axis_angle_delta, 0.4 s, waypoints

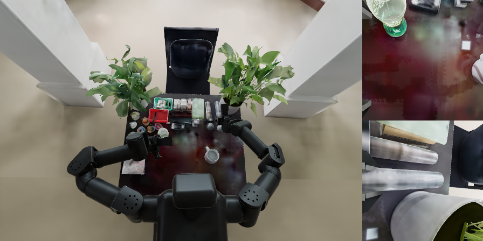R 569 -241 80, 56 4 -83, 7 -100 1, 28. L 310 172 207, 1 -26 -97, -100 -5 0, 107. Camera 80 42 1339, 35 0 -94, 1 -100 0

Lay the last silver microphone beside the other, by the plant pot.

right position: 1.8 -0.1 -1.4; rotation: 0.45 -0.36 0.81 0.1; gripper: 0.0
left position: 0.0 0.0 0.1; rotation: 0.80 -0.06 -0.59 0.3; gripper: 10.7
